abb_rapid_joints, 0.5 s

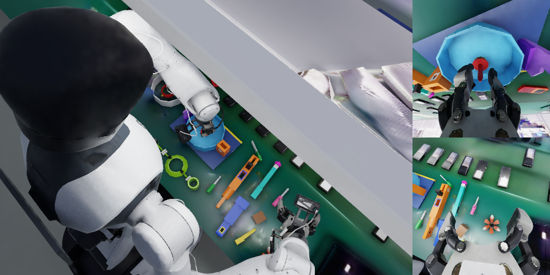R joints -106 -63 137 -113 -33 -44 65, 350 -460 164, 75 28 -60, 34 -94 0, 120. L joints -20 -94 45 -85 112 -37 27, 357 -3 59, 1 1 -100, 31 95 1, 30. Camera 54 -318 1131, 24 25 -94, 71 -70 0
T_ROB_R: MoveAbsJ [-105.6,-63.1,137.3,-112.9,-33.0,-43.6,65.4], vmax, fine, tool0;
T_ROB_R: g_MoveTo 120.2;
T_ROB_L: MoveAbsJ [-19.6,-94.0,45.2,-84.9,111.7,-36.6,27.3], vmax, fine, tool0;
T_ROB_L: g_MoveTo 30.3;

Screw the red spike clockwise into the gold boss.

T_ROB_L: MoveAbsJ [-14.6,-89.8,38.8,-84.6,59.8,-48.6,-14.2], vmax, fine, tool0;
T_ROB_L: g_MoveTo 30.5;
